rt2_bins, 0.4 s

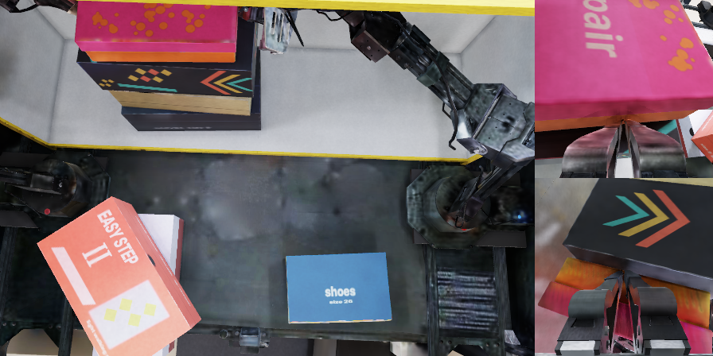R 274 28 373, 28 67 -68, -95 11 -29, 0. L 256 294 390, -26 -70 -66, -96 10 27, 0. Camera -147 -29 989, 20 1 -98, 4 -100 0

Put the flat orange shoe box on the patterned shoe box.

0 130 124 128 128 127 128 255 133 142 123 135 129 134 255
